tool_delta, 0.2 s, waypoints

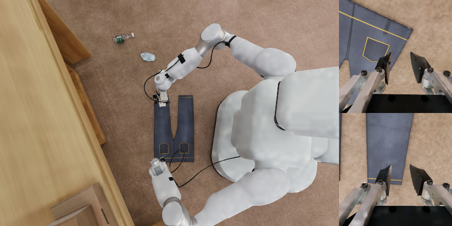R -73 1328 308, -15 97 -20, -97 -18 -15, 32. L -80 1345 -75, -11 98 16, -90 -4 -43, 35. Camera 1441, 0 98 18, 100 0 0

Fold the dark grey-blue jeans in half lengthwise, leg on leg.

R480506504501501507501 L497500500499499507501
